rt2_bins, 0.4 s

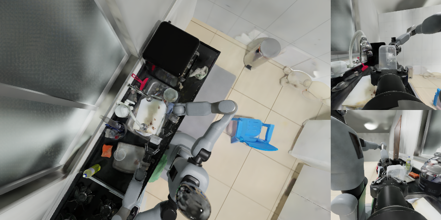R 268 -126 336, 2 98 -22, 100 -2 0, 3. L 307 -111 289, 11 -99 0, -99 -11 -5, 83. Camera 310 -274 1572, 4 -7 -100, -87 -50 0

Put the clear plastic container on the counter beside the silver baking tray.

0 128 128 128 128 128 128 165 128 128 128 128 128 128 65
